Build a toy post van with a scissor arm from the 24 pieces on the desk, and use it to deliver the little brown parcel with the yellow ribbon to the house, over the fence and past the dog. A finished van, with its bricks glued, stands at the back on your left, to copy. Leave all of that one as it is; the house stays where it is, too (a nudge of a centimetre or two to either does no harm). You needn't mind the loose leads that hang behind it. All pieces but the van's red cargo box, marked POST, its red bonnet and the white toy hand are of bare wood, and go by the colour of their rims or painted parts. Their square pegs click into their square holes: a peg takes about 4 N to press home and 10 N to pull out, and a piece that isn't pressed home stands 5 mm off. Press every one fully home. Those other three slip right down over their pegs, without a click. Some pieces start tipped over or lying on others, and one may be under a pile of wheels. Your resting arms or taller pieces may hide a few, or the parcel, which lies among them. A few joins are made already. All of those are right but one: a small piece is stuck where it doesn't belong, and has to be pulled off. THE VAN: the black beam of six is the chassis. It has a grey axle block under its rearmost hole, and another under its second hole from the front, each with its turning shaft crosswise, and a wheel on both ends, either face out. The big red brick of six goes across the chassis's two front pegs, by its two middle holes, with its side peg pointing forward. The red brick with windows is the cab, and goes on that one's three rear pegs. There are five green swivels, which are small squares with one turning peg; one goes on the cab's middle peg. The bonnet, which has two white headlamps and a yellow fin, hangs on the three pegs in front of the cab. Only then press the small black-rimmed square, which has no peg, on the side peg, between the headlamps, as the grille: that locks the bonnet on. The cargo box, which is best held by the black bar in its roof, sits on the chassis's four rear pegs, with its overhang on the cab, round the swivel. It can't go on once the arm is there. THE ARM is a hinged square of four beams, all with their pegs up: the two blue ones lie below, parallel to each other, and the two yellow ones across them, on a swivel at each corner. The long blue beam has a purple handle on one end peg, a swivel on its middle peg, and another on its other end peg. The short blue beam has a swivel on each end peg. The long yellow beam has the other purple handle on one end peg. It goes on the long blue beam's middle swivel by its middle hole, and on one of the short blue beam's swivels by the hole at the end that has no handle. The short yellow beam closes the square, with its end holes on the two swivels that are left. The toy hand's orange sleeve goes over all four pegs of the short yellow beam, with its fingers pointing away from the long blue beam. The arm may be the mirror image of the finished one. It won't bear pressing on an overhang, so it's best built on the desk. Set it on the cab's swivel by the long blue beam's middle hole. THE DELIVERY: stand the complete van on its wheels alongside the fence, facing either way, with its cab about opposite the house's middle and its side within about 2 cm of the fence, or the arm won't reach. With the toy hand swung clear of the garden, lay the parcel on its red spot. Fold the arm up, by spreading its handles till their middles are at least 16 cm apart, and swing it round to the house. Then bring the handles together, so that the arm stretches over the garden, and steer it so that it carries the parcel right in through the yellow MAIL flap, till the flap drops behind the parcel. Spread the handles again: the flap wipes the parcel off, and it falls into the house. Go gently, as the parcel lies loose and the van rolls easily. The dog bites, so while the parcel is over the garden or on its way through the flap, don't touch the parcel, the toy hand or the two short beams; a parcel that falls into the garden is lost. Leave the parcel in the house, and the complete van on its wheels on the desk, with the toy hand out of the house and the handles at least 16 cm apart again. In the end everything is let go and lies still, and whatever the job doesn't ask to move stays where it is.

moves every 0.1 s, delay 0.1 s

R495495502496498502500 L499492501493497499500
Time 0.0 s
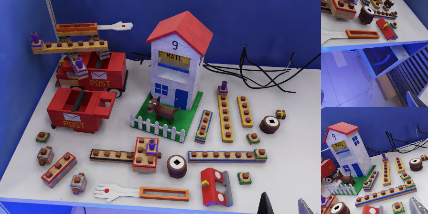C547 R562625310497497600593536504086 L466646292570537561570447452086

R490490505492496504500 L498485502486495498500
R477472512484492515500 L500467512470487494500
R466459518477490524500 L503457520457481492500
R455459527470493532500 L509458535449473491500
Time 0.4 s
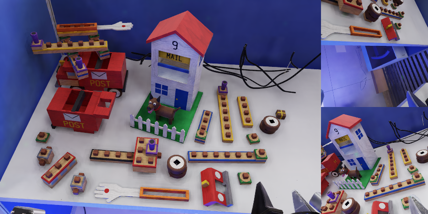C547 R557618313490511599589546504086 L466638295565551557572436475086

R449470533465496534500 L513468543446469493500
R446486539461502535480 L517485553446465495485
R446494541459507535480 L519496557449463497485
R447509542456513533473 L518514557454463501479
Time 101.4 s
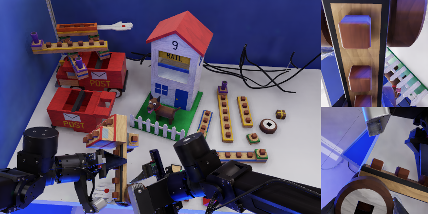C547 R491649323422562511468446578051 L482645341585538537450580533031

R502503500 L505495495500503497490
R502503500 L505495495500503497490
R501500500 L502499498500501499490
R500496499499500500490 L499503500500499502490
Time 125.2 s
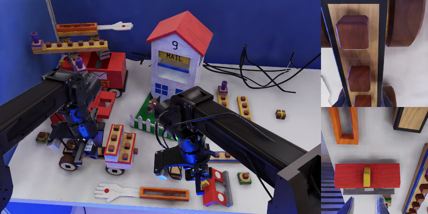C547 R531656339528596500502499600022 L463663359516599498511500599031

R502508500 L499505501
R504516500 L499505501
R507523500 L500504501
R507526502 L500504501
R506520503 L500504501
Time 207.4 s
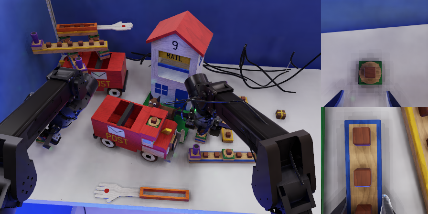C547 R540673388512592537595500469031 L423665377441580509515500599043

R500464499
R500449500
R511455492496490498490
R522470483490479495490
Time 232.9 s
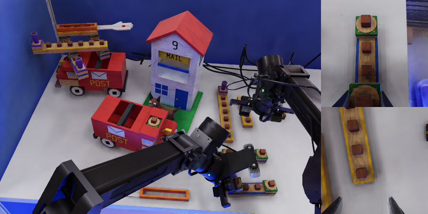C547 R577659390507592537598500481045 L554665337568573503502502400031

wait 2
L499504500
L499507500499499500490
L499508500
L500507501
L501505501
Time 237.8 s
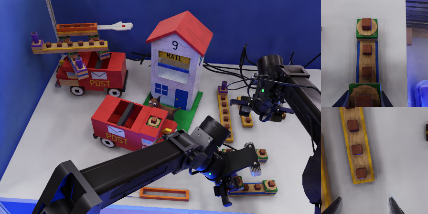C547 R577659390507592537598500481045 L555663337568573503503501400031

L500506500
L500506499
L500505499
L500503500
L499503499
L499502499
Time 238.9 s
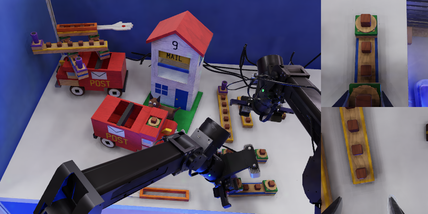C547 R577659390507592537598500481045 L554665337568574503503501400031

L500506501
L501507501
L500506501
L500504500
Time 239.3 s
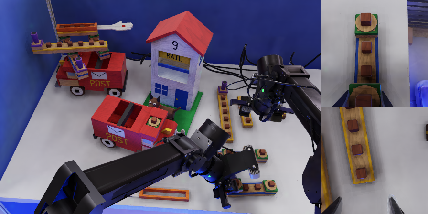C547 R577659390507592537598500481045 L555666337568573503503501400031

L499504500
L499504500
L499504500
L499504500
L499504500
L499504500
L498504500
L498504500
L498503500
L499503500
L499503500
L499502500
L499503500
L499502500
L499502500
L499502500
L499502500
L499502500
L499499499
L499496499
L498493499
L498490498
L498488498
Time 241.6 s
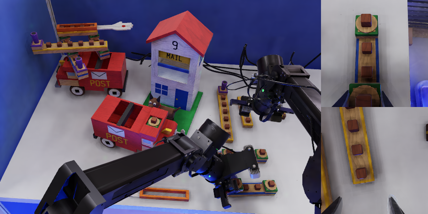C547 R577659390507592537598500481045 L555666337568573503503501400031

L499486499
L501485499
L504482500501501496490
L506481501502501495490
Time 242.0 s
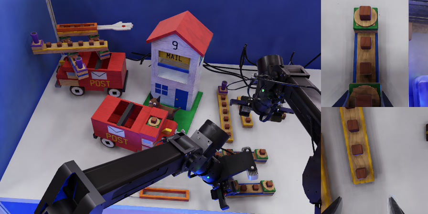C547 R577659390507592537598500481045 L553668337565576502504499400031

L506481501502501495490
L506480501502501495490
L506480501502501495490
L506484501501501496490
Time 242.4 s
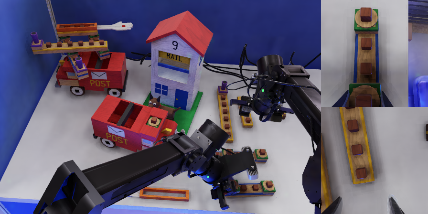C547 R577659390507592537598500481045 L553666337565576503504500400031

L505490500
L502495499
hold
hold
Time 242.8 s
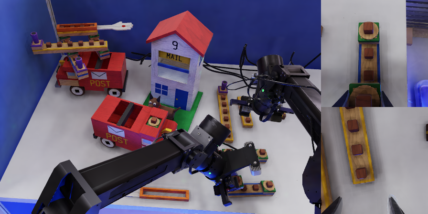C547 R577659390507592537598500481045 L554663337568573503503501400031

hold
hold
hold
hold
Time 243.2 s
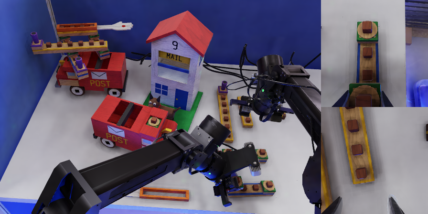C547 R577659390507592537598500481045 L554663337568574503503501400031

L497503499
L494505498
L496505499
L499503502
L500501503
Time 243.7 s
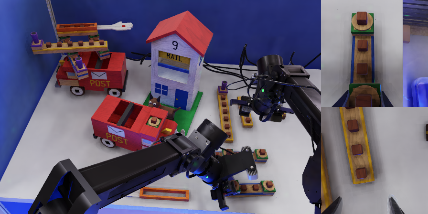C547 R577659390507592537598500481045 L553665335567574502503499400031

L500499503
L500498503
L500498503
L500498503
L500498503
L500498502
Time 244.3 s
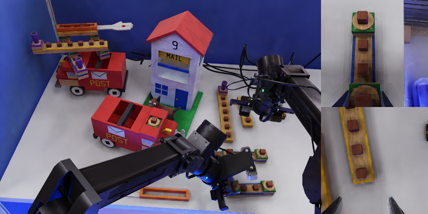C547 R577659390507592537598500481045 L553666336567574502503500400031

hold
hold
hold
hold
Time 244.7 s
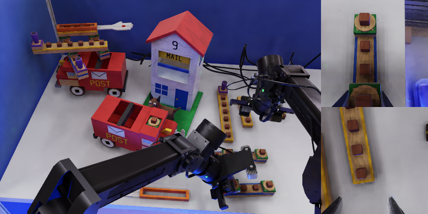C547 R577659390507592537598500481045 L553665336568574503504500400031

L500503501
L500505501
L500507501
L500509500
L500508500
L500507500
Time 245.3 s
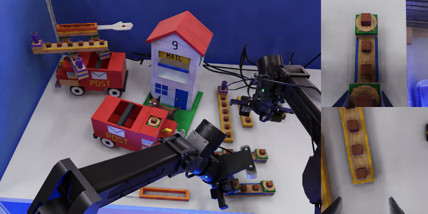C547 R577659390507592537598500481045 L553666337568573503504501400031

L500507499
L500506499
L500506499
L500506499
L500505499
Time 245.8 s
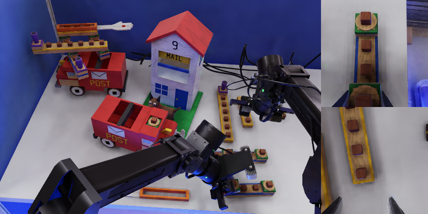C547 R577659390507592537598500481045 L553666337568573503504501400031

L500502500
hold
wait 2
L498504499500499501490
L496508498499499503490
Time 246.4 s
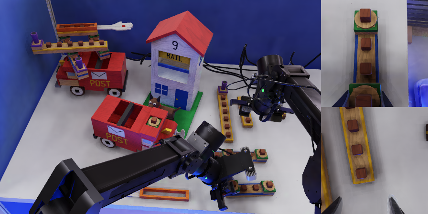C547 R577659390507592537598500481045 L553667337568573503504501400031

L494512497499499504490
L491516496498498506490
L489520496497498507490
L486524495497498509490
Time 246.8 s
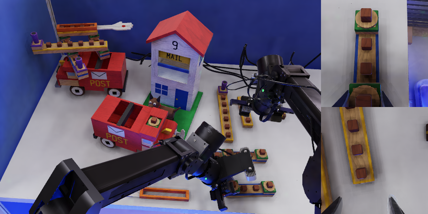C547 R577659390507592537598500481045 L553668337568573503503501400031

L484528493496497510490
L482533493495497512490
L480536491494497513490
L478540490494497514490
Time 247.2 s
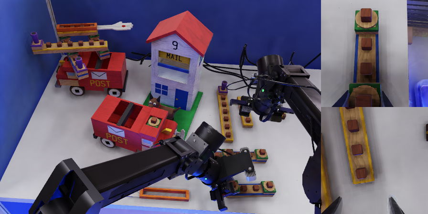C547 R577659390507592537598500481045 L553668337568573503503501400031

L476543489494497515490
L475546489493497517490
L475546489493497517490
L475545489493497516490
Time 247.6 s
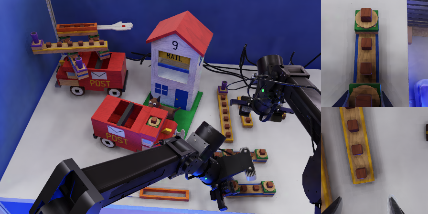C547 R577659390507592537598500481045 L553668337568573503503500400031

L475545489494497516490
L475544489494497516490
L475544489494497516490
L475545489494497516490
L475545489494497516490
L475545489494497516490
L472549488492497519490
L470552488491498521490
L467556487490499524490
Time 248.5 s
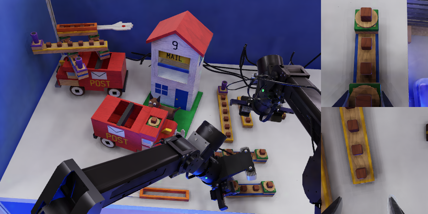C547 R577659390507592537598500481045 L553668337567574502503499400031

L465559486489500525490
L465557487491499523490
L465555487493498522490
L465555487494497521490
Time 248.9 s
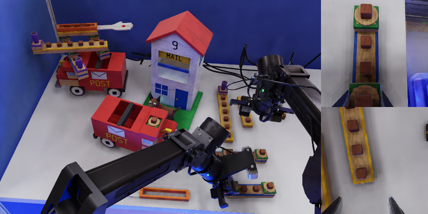C547 R577659390507592537598500481045 L553668337564577497501496400031

L465555488493497521490
L465555488493497521490
L465555487493497521490
L465554487494497521490
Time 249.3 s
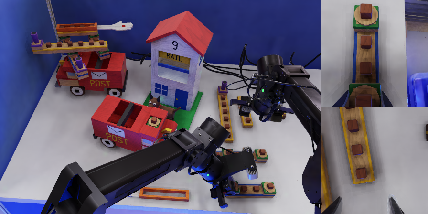C547 R577659390507592537598500481045 L553668336564577497500496400031

L465555487493497521490
L465555488493497521490
L465555488493497521490
L463558488492498524490
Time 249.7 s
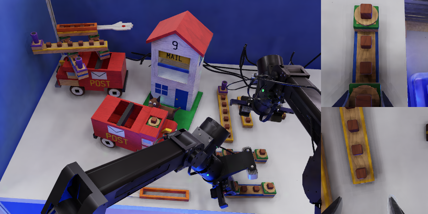C547 R577659390507592537598500481045 L553668336564577497500496400031

L461561488491499527490
L459564488490499529490
L457566488490499530490
L457566488492498528490
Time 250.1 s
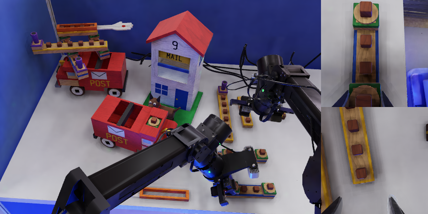C547 R577659390507592537598500481045 L553669337560579493497493400031

L458563487493497526490
L458562488493496526490
L458562487493496526490
L458562487493496526490
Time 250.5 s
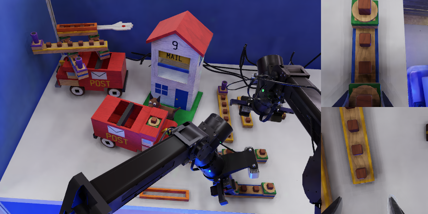C547 R577659390507592537598500481045 L553669337559580491496492400031

L458562488493496525490
L458562488493496526490
L458562487493496526490
L458562487493496525490
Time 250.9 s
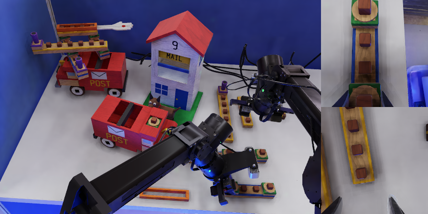C547 R577659390507592537598500481045 L553669337559580491496492400031

L458562488494496525490
L458562488493496526490
L458562488493496526490
L458562488493495526490
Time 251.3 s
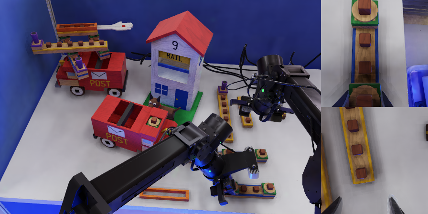C547 R577659390507592537598500481045 L553669337559580491495492400031

L458562488493495526490
L458562488493495526490
L458562488493495526490
L462555489494496523490
L467548490495496520490
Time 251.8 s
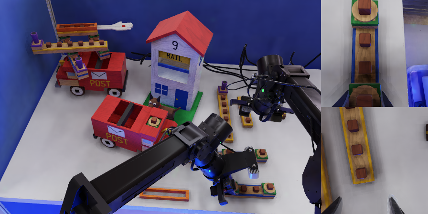C547 R577659390507592537598500481045 L553669337559580491495492400031

L474537492496497515490
L481526494497498511490
L488516496497498507490
L495506498498499503490
